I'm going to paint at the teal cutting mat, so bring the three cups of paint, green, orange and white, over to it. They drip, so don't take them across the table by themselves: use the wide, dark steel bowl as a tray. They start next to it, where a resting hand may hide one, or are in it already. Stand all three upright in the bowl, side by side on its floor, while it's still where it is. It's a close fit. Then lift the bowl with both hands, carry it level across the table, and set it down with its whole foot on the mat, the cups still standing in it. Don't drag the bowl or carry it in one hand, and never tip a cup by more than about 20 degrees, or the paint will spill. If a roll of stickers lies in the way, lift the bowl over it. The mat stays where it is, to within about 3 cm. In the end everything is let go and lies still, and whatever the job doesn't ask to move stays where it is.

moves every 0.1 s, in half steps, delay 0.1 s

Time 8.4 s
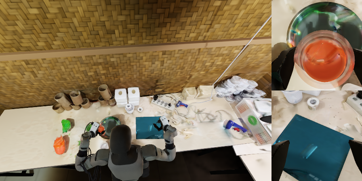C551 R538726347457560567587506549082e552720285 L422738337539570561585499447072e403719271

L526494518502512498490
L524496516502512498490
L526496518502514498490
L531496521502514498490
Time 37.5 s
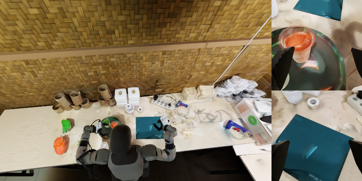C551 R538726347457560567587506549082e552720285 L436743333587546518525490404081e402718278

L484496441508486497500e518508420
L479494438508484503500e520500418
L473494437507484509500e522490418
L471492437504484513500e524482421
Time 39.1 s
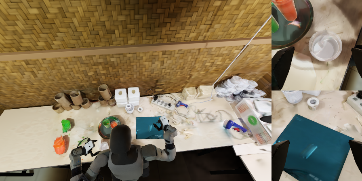C551 R538726347457560567587506549082e552720285 L421739302564565540551503414081e415708241

L502506488492498499500
L500506488492498499500
L501504490
L503502494
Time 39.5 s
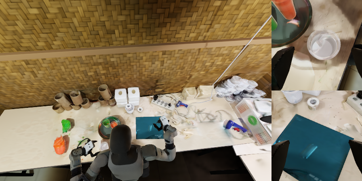C551 R538726347457560567587506549082e552720285 L421740300564566539552501414081e415707241

L503502496
hold
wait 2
L500512500
L502524500500502500500
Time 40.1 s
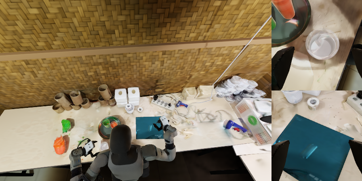C551 R538726347457560567587506549082e552720285 L422740300564566539552500414081e415707241

L500528502
L500530502502504500500e487484506
L500532502e483480508
Re507490491 L502530500500506500500
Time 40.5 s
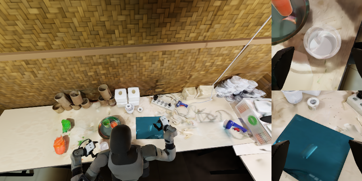C551 R538726347457560567587506549082e552720285 L422745300565567537550500413081e415707241

Re508488489 L505528507
L503532505502506500500
L503530505e486500512
L509526505e486494512
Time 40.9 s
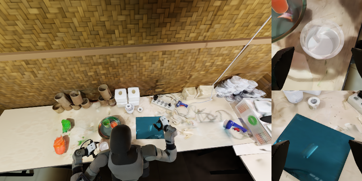C551 R538727347457561567586507550082e553719284 L423750300566566536548500412081e413707243

L519522509500504500500
L517516510
L520510513
L524508514
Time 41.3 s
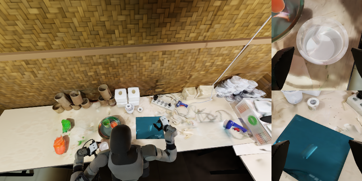C551 R538726347457560567587506549082e553719284 L425754301566566535547500412081e412707244

L528508516
L528508516
L530508516
L521506511
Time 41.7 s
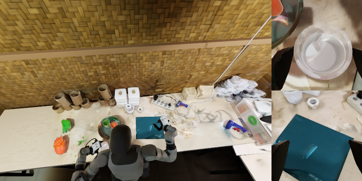C551 R538726347457560567587506549082e553719283 L429755303566566535547500412081e411708245

L511502506500502500471
Re505492493 L504500503500502500471
Re505492493 L502500502500502500481
L502500502500502500480
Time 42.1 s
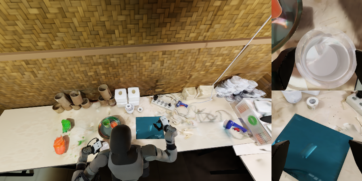C551 R539727347458561567587506549082e554719283 L431756304566566535547500412073e411708245

L502500502500502500480
L501488508
L500478512500498500490
L499468518
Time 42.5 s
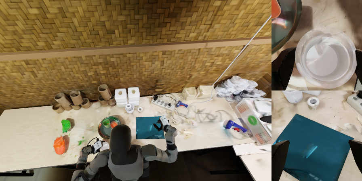C551 R538726347457561567587506549082e554718283 L431755305566567534546499411073e410708246

L499468518502496500490
R496502501 L497468518502492500490
R490504501 L497468518502486500490
R486504502498498500500 L497466522504484501490
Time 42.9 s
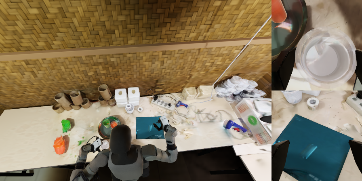C551 R538726347458560568587506549082e554718283 L431751307565567535549498413073e409706246

R482506501 L497464522504484501490
R482508501 L495464521502486500490
R486506500496496499500 L496474516502490500490
R484506500e506492499 L495476518502488500490
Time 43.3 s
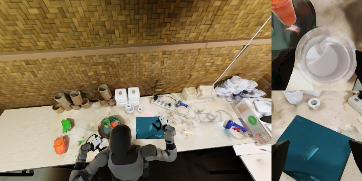C551 R536727348457561567587506550082e554718284 L431745310562567541556499417073e409704246

R484506500e506490501 L493474519502482500490
R480508499496496501500 L493470521502480500490
R482506501 L493468523502480500490
R484506500 L493476517502484500490
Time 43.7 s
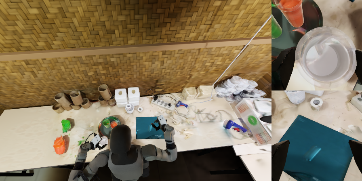C551 R534727348456561566586507550082e554718285 L430742313558567547564499423073e409702246

R480508501496494499500 L491478517502484500490e495482503
R471510502494494499500 L487478520502482500490e493480505
R465512503494492499500 L486476524502480500490
R468512499494494499500 L486480530504478501490
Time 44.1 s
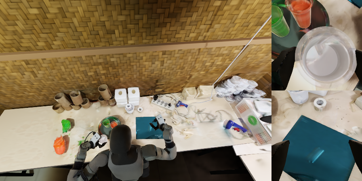C551 R531728349455562564585507552082e554718287 L429738316553567552571499430073e408700246

R472514498492494499500e503494510 L483486532502476500490
R478510499494496499500e505490507 L486490528502480500490
R472510500494492501500 L489494531502480500490
R467510503494492501500 L493496533502480500490
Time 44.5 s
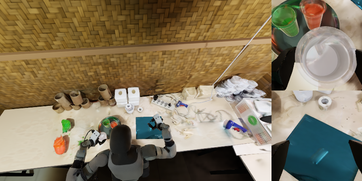C551 R526729349454564561583508555082e554717290 L426737321545567559580499440073e406699249

R469512504494492499500 L497496534502480500490e484490524
R470514500492494501500 L500500530500480500490e485488522
R468516499490494501500 L502500531502480498490
R466512499490492501500 L502498531502482498490
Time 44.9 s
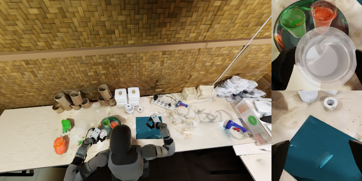C551 R522730351452566558582509557082e553717293 L426737325538568563586500449073e404698253

R468512499492492501500 L502500527502484498490
R472512500492494501500 L501500524502486498490
R474510500494494501500 L499500524502486498490
R478508499494494501500 L499498522502488500490
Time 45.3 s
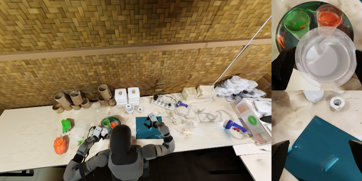C551 R517732351450568554580511559082e553716297 L427738329533568566590499456073e401698257

R482508499494496501500 L499496522502490500490
R482508499494496501500 L499496520504490499490
R482506499496496501500 L499496522504490499490
R482506499496496499500e508484503 L499496520504492499490
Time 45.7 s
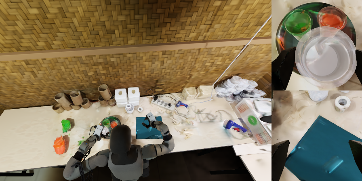C551 R514733352449569551578513561082e553715299 L428739332529568567592499461073e400698260

R484506500496496499500e510480499 L499494520504492499490
R482504499496494501500 L497494518504492499490
R484504498497496504500 L498492516504494499490
R488502500 L498494516504494501490e496488512
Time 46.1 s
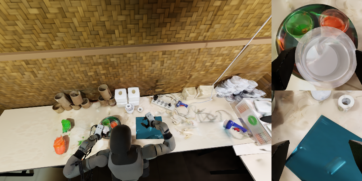C551 R512734351449570549577514562082e554713299 L429739333528568568593499463073e399697263

R488500500498498502500e510480499 L497494518504494501490e496486514
R486502500e512474498 L499492520506494499490
R484502500495496503500 L497492520506494499490
R482504499497496506500 L499492520504494499490
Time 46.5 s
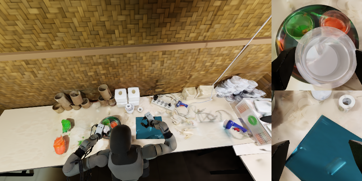C551 R510734352448571548577515562082e555710299 L429739335526568568594499465073e399695265

R486502500 L499494520504494501490
R488500502498498502500e508478501 L499492520504494499490
R486500502e508474503 L497492520506494499490
R488500500 L497492518506494499490
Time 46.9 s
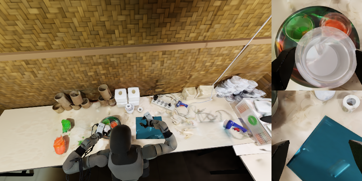C551 R509735352448572547577515562082e555709299 L430740337525569568594499467073e398694267

R488500500 L496492516506496501490
R494498501 L496490514
R496498501 L494490511
R498496502 L494490511
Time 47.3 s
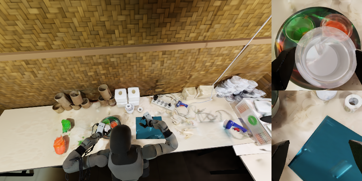C551 R508735352447571546576516562082e556707300 L430740337524569569595499468073e398694268

R498496502 L494490511
L497490510
L497494506
L497496504
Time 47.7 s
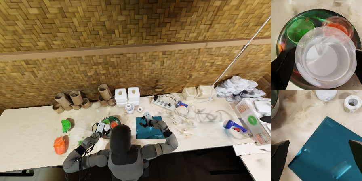C551 R508735352447571546576516563082e556707300 L430739338524568570595500468073e398694268

L500496502
hold
hold
hold
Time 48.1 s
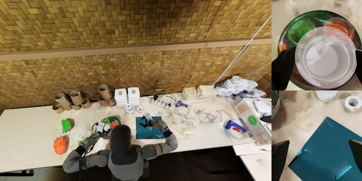C551 R508735352447571546576516563082e556707300 L429739339523567570595500469073e398694268

hold
R490502503500498502500 L498512500
R481504503 L500524500
R477506507499498504500 L498536498
R479508505 L500534498
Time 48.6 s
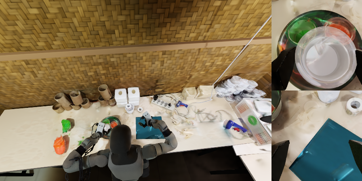C551 R506735353445570546575517564082e555708301 L429741339523567571595500469073e398694269

R477508505497500504500 L500534498
R475508504497498504500e494502513 L503536496
R473508504497498506500e492502513 L501538496
R483506504 L501528496
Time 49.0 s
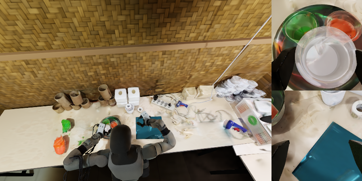C551 R502736354443569545574519564082e554709304 L429746339523566571595500469073e398693271

R481506503497498504500 L499528494
R475506504499498506500 L501532494
R471506508499498508500 L501534496
R473508508499498506500 L499536492
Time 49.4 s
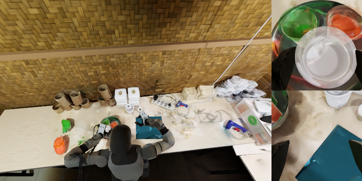C551 R497737354440568542572524565082e552710306 L429750341523565572595501468073e397693275

R472508510499498506500 L496538485494498499490
R473508508497498506500 L497538479490500501490
R470508510497498506500 L499528482492502503514
R468508510497498508500 L500514488496502501510
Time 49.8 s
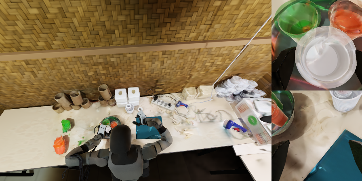C551 R492737356436566540570528566082e549713309 L429754340523566572595500470073e397695276

R468510510497500508500 L501508492496502501507
R468508510499500508500 L501508492
R477504507 L501506492
R477504507499498506500 L500498488
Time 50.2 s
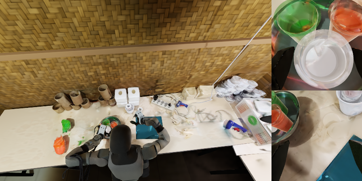C551 R487739357433563539568532566082e546715311 L429754340523566572595500470080e397695276

R473504508497498506500 L500486488
R466506509497498508491 L505472497
R467508507497500508491 L510458514509500495500e501500476
R471506508497500508485 L507448519513500496500
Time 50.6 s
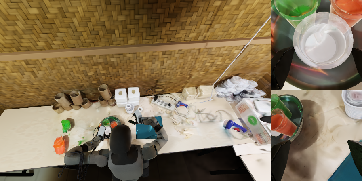C551 R482740358430561537567536565076e543717313 L427755335521570568595500470080e398690276

R471504506497500508489 L503456505507500497500
R477502505497500506494 L502470498
R477502505497500506488 L504468503507494493500
R475502506497500504489 L505468505508486485500
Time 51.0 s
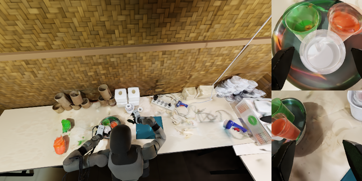C551 R478741359428559536565541563059e540719314 L428747337522566572596498472080e398693269

R477502505497500504494 L504472503509484483500
R475504504497502504489 L501476508509480481500
R471504506495502505489 L496478514511474477500
R465502507495502507485 L487486504512470473492
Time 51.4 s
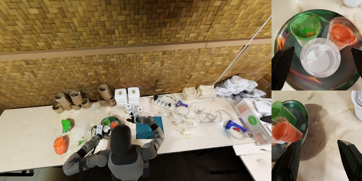C551 R474742360427558535565545561044e537720316 L427742339519558579598489484080e399696264

R467504507495502507490 L481498491510468471492
R467504505495502505489 L476504484508468471482
R467504507495502505493 L478506485508468473486
R465502505495502505494 L478506483508468475477
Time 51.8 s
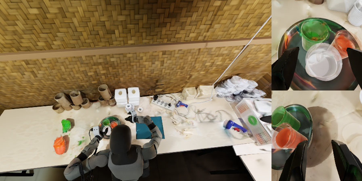C551 R469743361425557534564550558031e533721317 L423742338512551585597474501064e401700259

R465504505495502505500 L478506483505466477483
R467502505497502506500 L480504483505466477479e516516474
R469502506497502504500 L484504484503468476486
R477500503 L490504486501478482493
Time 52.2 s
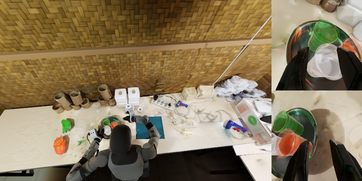C551 R464745363424556533564555554027e529722318 L418742335499545589589459522033e404704253

R478500501500498502500 L492506487498480484493
R478500501500498502500 L490506486498480486493
R474498500497498504500 L490506486498478484500
R480496499 L495504491500486488500
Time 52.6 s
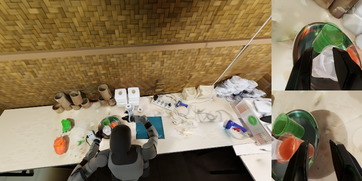C551 R461746363424556533564556552027e527722319 L415743333491546588581452533026e406706251

R480496499 L497504492499488490500
R480496497502498502500 L495504489499488490500
R478496499 L495502489499486490500
R480496499502498502500 L495504489499486490500
